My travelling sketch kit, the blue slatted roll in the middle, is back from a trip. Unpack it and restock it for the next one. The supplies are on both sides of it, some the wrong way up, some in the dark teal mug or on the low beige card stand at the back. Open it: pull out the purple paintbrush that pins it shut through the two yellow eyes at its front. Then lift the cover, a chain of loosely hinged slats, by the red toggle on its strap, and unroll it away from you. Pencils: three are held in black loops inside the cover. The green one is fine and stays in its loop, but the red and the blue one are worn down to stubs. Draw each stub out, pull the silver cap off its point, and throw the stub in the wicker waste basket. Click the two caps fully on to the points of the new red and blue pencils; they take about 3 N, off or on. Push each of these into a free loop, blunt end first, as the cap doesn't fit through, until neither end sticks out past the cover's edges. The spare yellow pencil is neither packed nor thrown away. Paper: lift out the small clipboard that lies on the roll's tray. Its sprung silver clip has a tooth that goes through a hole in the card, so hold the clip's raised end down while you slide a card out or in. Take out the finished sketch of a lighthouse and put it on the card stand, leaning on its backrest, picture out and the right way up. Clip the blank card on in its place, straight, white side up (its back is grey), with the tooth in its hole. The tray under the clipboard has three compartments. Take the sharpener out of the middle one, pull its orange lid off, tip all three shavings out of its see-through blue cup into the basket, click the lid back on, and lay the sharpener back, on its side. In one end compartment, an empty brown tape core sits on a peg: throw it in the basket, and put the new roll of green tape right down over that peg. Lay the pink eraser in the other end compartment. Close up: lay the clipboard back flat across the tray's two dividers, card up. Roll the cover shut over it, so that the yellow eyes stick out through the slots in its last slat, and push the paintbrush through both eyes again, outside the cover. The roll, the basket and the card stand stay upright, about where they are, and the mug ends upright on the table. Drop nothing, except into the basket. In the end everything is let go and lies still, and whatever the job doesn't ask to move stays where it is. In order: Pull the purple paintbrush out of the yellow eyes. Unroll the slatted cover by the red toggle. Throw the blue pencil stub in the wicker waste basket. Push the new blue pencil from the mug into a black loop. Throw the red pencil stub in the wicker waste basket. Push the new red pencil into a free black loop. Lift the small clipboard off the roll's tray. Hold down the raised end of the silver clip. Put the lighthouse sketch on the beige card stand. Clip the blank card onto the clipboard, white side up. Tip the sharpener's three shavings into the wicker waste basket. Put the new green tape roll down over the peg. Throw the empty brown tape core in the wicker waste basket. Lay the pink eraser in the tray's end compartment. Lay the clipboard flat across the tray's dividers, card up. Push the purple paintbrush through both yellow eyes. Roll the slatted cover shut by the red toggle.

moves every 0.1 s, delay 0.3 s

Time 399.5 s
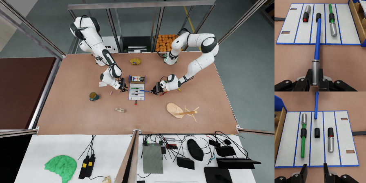C570 R462741345557582497494500400034e392610429 L539753340432573505506499600017e656641399

R500498501 L497506500
R500499501 L498503500
R500499501
R499499501 L500499498
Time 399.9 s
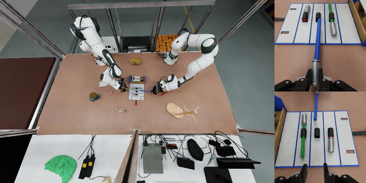C570 R462741345557582497494500400034e392610429 L538754341431572504506500600017e657643399

R499499501 L501499497
R499499501 L501499497
R499499501 L501499497
R499499501 L501499498
